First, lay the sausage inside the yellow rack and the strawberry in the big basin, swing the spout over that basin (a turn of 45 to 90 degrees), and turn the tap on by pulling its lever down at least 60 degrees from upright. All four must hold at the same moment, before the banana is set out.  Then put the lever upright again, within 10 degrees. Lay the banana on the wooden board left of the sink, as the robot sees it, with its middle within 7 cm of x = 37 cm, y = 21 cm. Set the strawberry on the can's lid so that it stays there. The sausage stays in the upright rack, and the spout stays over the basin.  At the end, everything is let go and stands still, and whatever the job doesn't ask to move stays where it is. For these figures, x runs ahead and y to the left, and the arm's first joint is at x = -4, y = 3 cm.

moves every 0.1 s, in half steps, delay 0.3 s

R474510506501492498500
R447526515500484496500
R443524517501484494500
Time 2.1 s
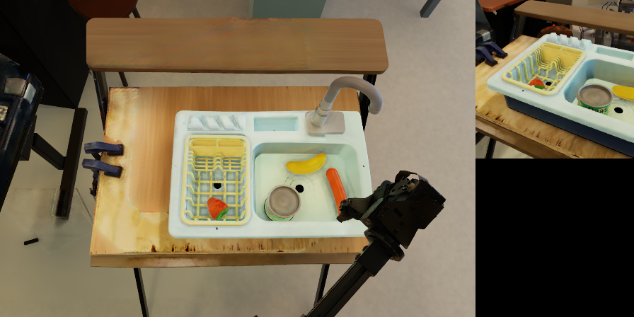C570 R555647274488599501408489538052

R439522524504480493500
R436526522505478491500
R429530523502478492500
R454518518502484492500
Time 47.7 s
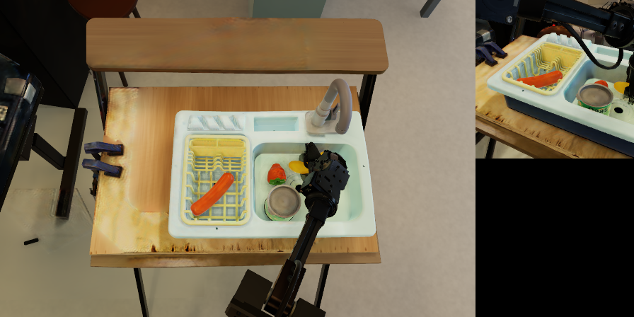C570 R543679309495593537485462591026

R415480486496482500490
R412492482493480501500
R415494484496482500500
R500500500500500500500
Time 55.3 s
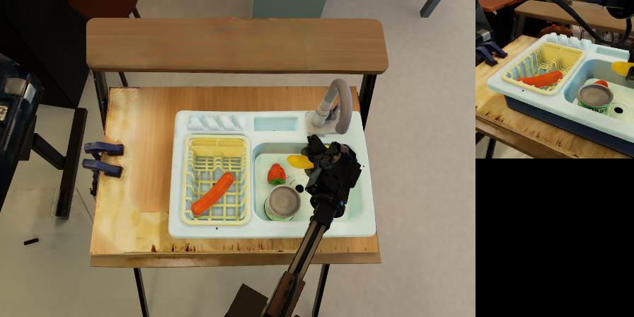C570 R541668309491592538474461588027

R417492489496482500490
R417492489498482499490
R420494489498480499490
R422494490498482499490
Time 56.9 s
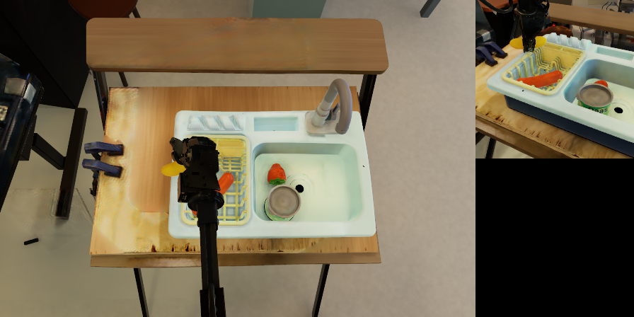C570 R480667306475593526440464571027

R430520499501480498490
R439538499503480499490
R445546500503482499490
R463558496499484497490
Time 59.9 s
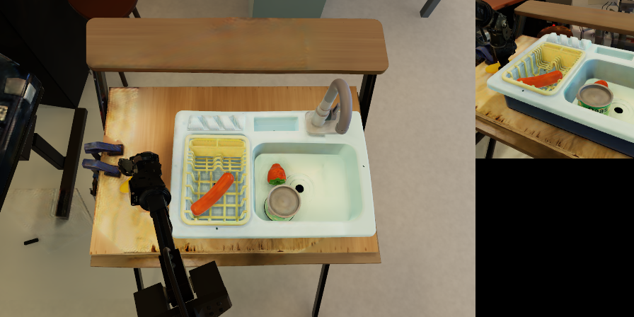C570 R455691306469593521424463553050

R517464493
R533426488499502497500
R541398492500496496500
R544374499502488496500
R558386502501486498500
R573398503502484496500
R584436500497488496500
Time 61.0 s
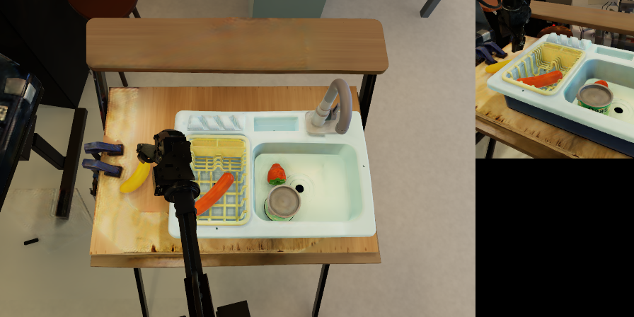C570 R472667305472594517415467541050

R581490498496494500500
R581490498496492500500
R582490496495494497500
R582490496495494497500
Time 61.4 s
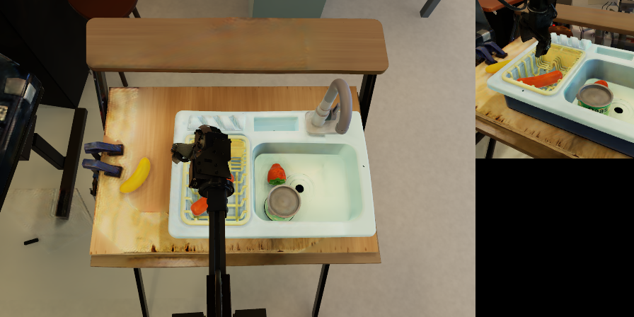C570 R488667305473595514412470536050

R556494494494496499500
R556496494496496500500
R566494495496490500500
R578494494494492499500
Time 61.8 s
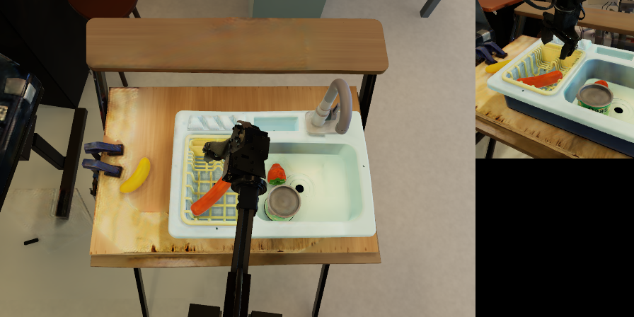C570 R502665306475596514409472531050

R556496494494498499500
R552500492493496501500
R558502493493490501500
R565504494494492499500
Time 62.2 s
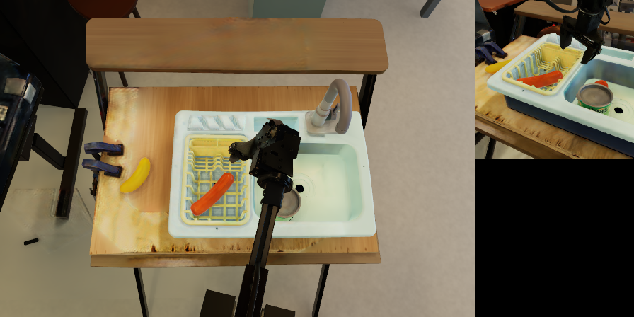C570 R514665306476596512407473526050

R549502490494498499500
R533510490494498499500
R526514494496494500500
R522518496496494500500
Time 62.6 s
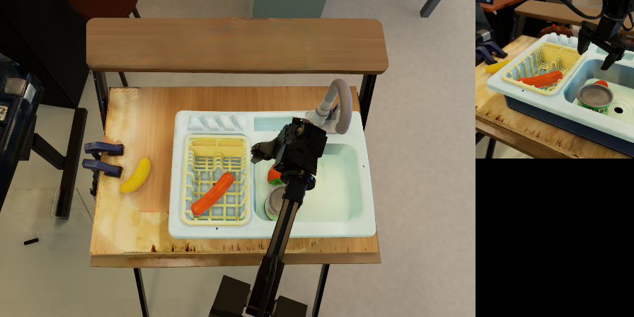C570 R524666306476597511406474521050

R522514496
R520510497496496498500
R513502498
R509502496
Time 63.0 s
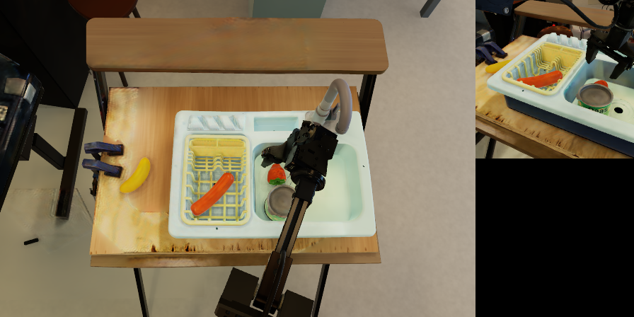C570 R528670306476597508405475519050

R509506496
R507508495498498499500
R508510493
R507508495496498500500
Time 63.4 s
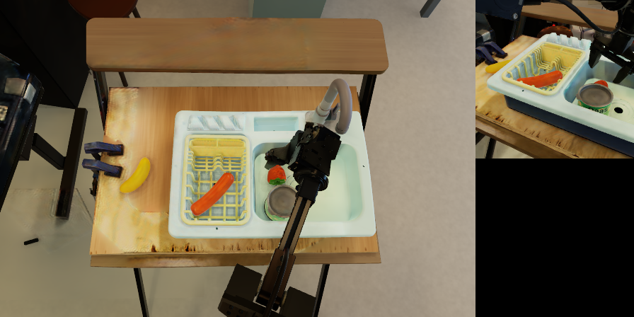C570 R529671306476597507405475518050

R507506495
R505502496
R505498496
R504496497
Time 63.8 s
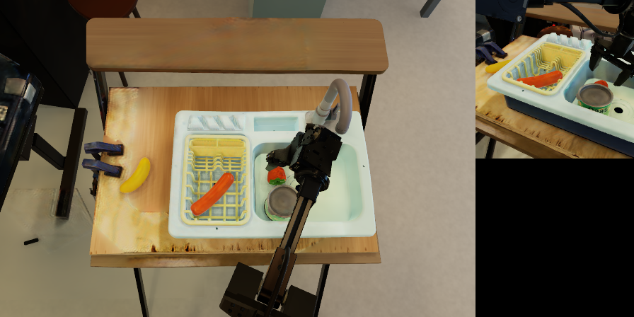C570 R530673305476597505405475517050

R504496497
R504496497
R504498497
R503496499
hold
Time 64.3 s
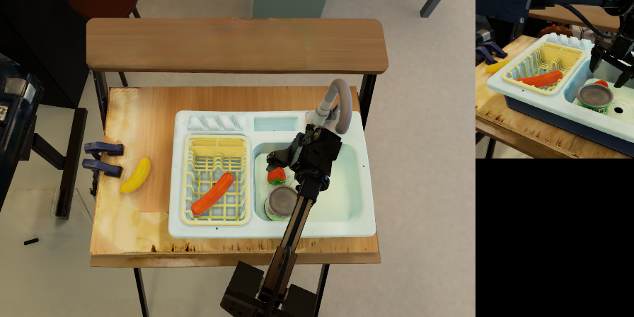C570 R530674305476597505405475517050

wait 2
R491516500502498501500
R483530502
R480532503
R489520508
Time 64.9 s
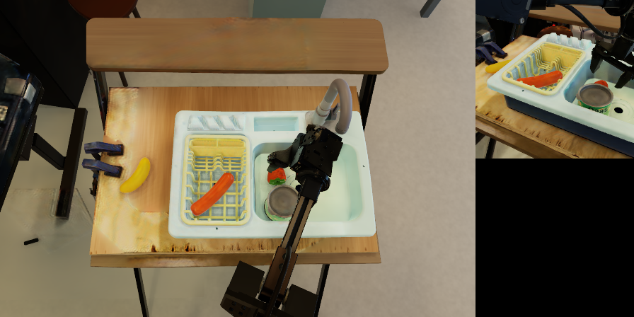C570 R531674305476597505404476517050

R487518507
R489520508
R490522506
R489522508
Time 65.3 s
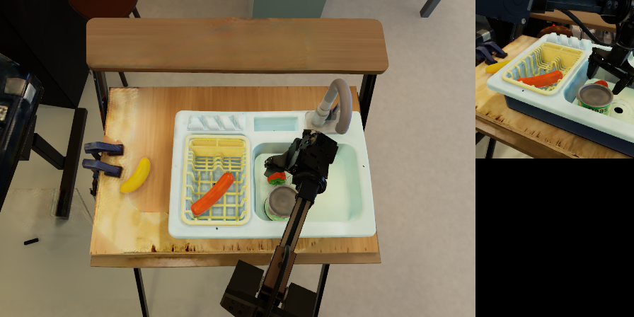C570 R530678304476597503404476517050

R492516507
R490516506
R490518506
R492516507
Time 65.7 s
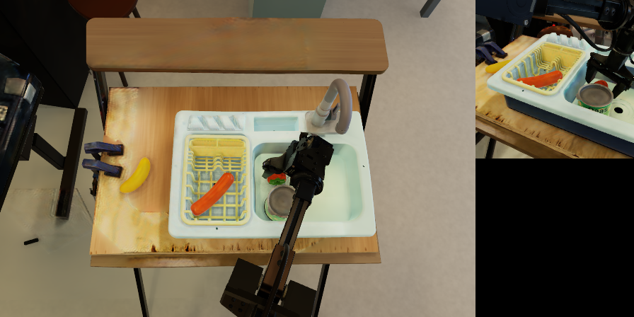C570 R529681304476597503404476517050

R492510507
R493504508
R494504506
R494504506
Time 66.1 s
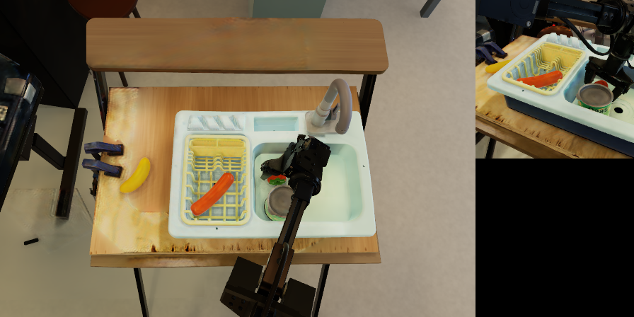C570 R528683304476597503404476517050

R495502509
R495502504
R498502504
hold
hold
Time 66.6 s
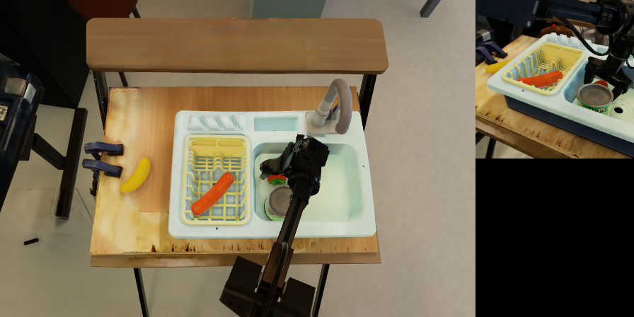C570 R528684304477597503404476516050

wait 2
R500498500502500501460
R499498502502500501460
R500500500500500500464
R500500500500500500465
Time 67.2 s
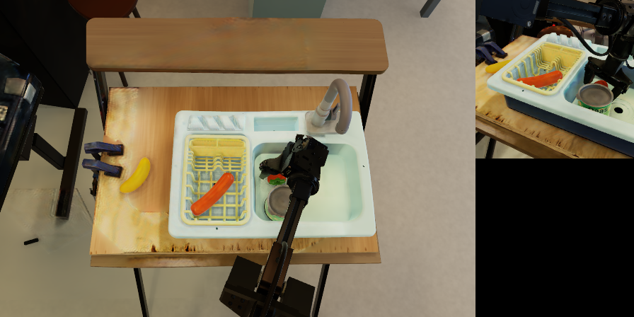C570 R528684305476597504404476516044

R500500500500500500465
R500500500500500500466
hold
hold
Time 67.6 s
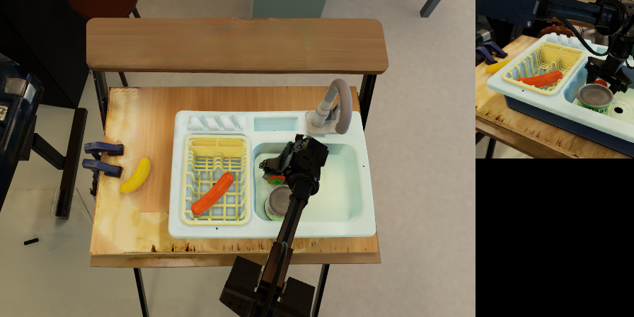C570 R528684305476597504404476516035

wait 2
R501460498
R503420499501500498490
R506398480498500487490
R506382463494500477490
R504418441495498475490
R502456433496498478490
R504478434494500481490
R503484456497500489490
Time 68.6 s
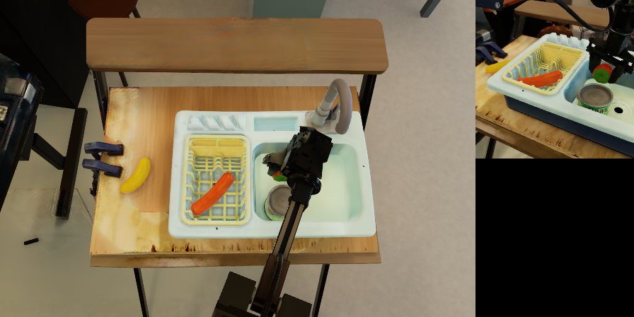C570 R529669302486599505403485518035

R503496477500500491490
R507512483500500491490
R504516484499500493490
R502512488500500491490
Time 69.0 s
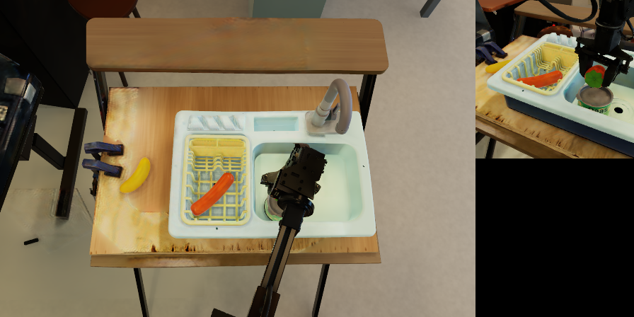C570 R529666291494600500402494517035

R504502493501500494490
R502502496
R503504499
R502508496
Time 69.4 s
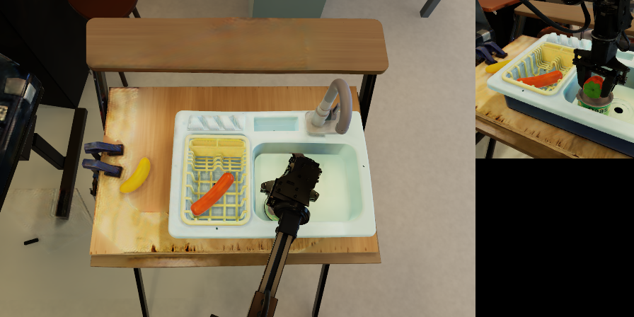C570 R529670289498600499402498518035

R504510497499500497490
R504510497
R504504497
hold
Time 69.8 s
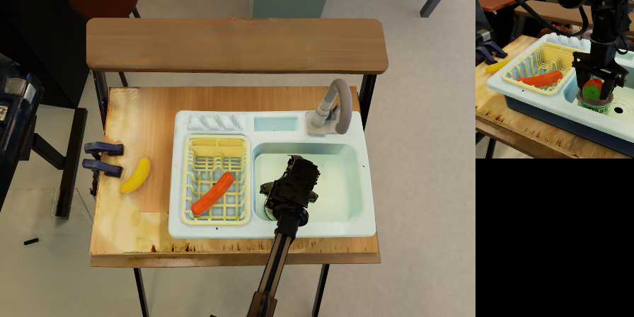C570 R529671289499600500402499518035

hold
hold
hold
hold
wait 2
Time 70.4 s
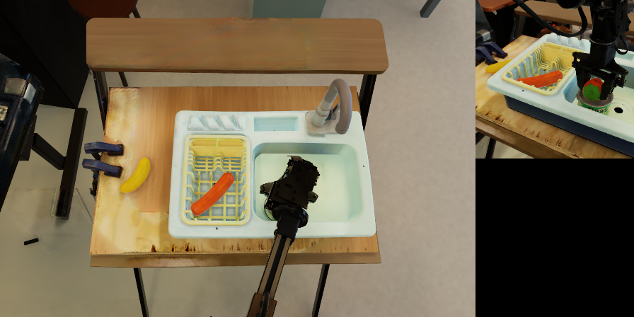C570 R529672289499600501402499518035

R500500500498500499517
R500500500497500501517
R500500500499500502514
hold
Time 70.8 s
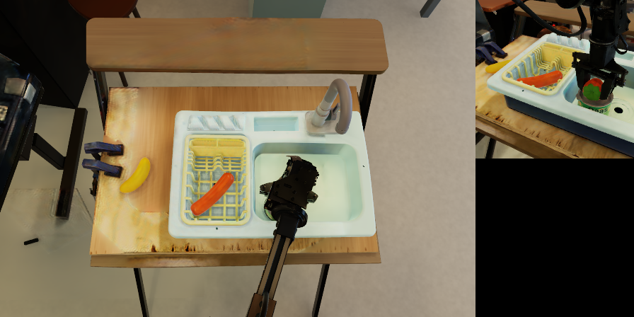C570 R529672289500600501401500517036

hold
hold
hold
R500472500
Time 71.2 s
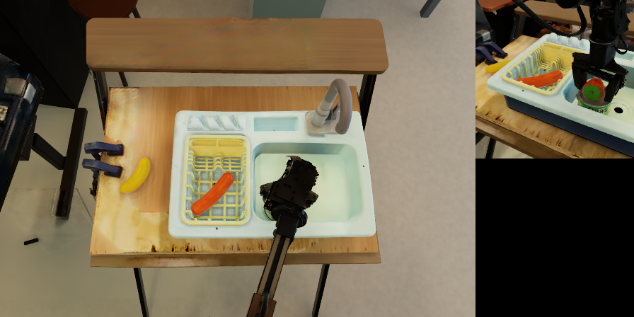C570 R530672289500600501401500517050

R499444502501500498500
R498426499
R494422490
R492426485
R489434478
R492458482
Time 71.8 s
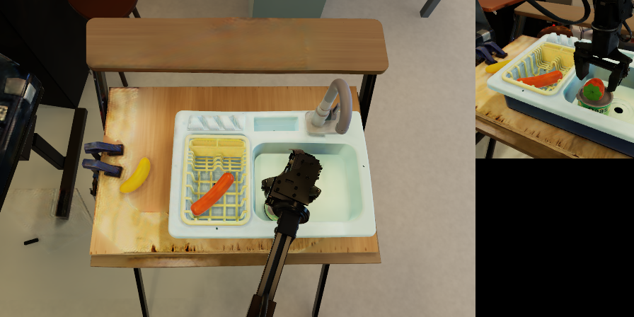C570 R530665290501600502401500517050

R495478488
R496488491
R496488491
R496490491
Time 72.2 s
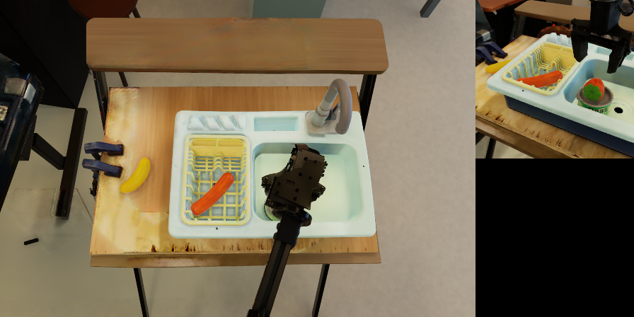C570 R529656289501600503401500517050

R496490491
R497490494
R499494497
hold
hold
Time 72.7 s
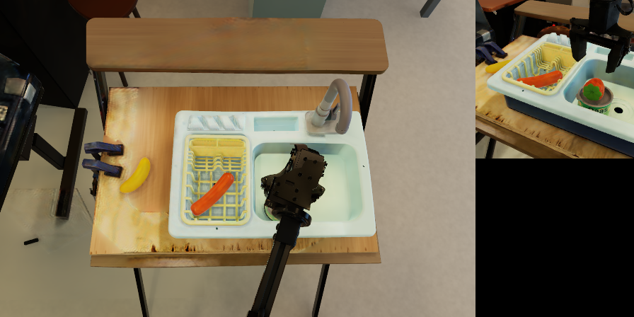C570 R529655288501600502401500517050

hold
hold
hold
hold
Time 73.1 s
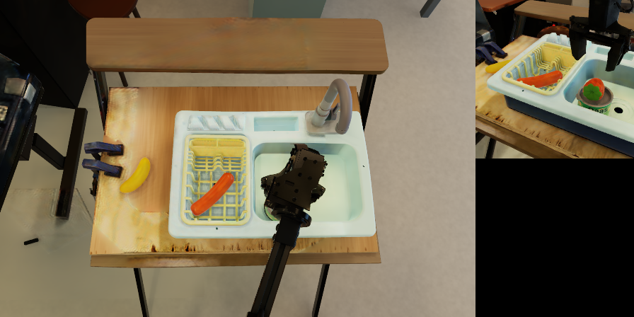C570 R528655287501600502401500517050

hold
hold
hold
hold
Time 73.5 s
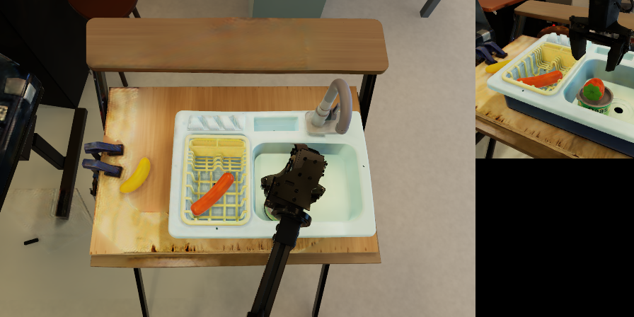C570 R528655287501600501401501517050

hold
hold
hold
hold
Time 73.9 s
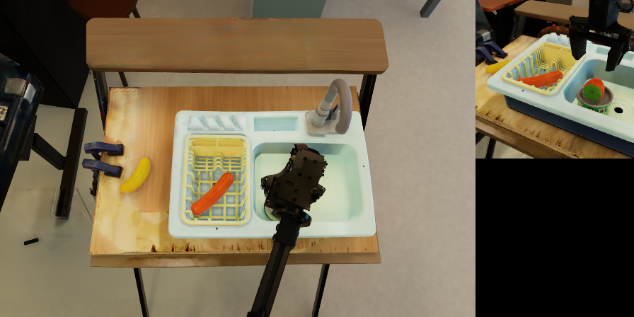C570 R528655287501600501401501517050

done
